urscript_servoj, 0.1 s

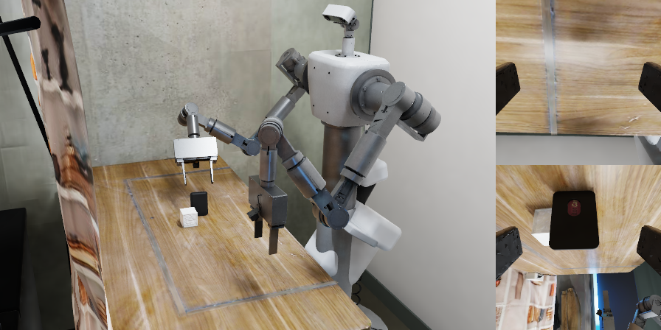R joints 135 -93 -75 -77 35 116 108, 521 -153 118, 11 69 -72, -99 17 1, 94. L joints -126 -84 107 -111 -24 141 -31, 485 431 147, 2 -1 -100, 3 -100 1, 94. Camera 998 1672 867, -33 -88 -34, -94 35 0
servoj([2.3560, -1.6226, -1.3028, -1.3482, 0.6133, 2.0227, 1.8823]) # right
rq_move(0) # right
servoj([-2.1978, -1.4620, 1.8603, -1.9298, -0.4135, 2.4561, -0.5391]) # left
rq_move(0) # left

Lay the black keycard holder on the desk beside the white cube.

servoj([2.3483, -1.6544, -1.2906, -1.3110, 0.5796, 1.9753, 1.8492]) # right
